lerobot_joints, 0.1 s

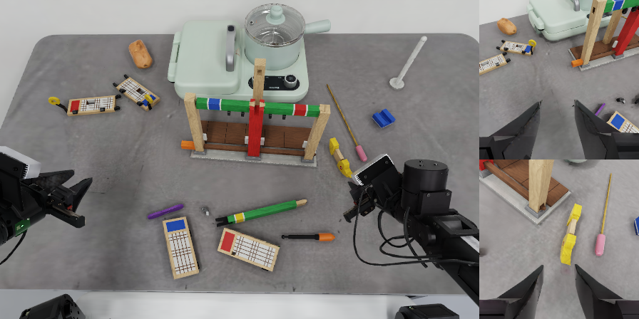R joints 2 62 25 -5 -15 -29, 302 -254 70, 68 24 -70, 52 -83 21, 33. L joints 23 38 42 -46 39 30, 235 285 202, 75 -33 -57, -41 -91 0, 32. Camera -2 -1 702, 49 1 -87, 1 -100 0
{"right_j1.pos": 2.1, "right_j2.pos": 61.7, "right_j3.pos": 24.8, "right_j4.pos": -4.8, "right_j5.pos": -14.6, "right_j6.pos": -28.6, "right_grip.pos": 36, "left_j1.pos": 22.6, "left_j2.pos": 38.4, "left_j3.pos": 41.8, "left_j4.pos": -45.7, "left_j5.pos": 38.9, "left_j6.pos": 29.9, "left_grip.pos": 35}

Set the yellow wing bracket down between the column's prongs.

{"right_j1.pos": 0.6, "right_j2.pos": 67.1, "right_j3.pos": 26.0, "right_j4.pos": -2.3, "right_j5.pos": -15.2, "right_j6.pos": -14.9, "right_grip.pos": 36, "left_j1.pos": 22.6, "left_j2.pos": 38.4, "left_j3.pos": 41.8, "left_j4.pos": -45.7, "left_j5.pos": 38.9, "left_j6.pos": 29.9, "left_grip.pos": 36}
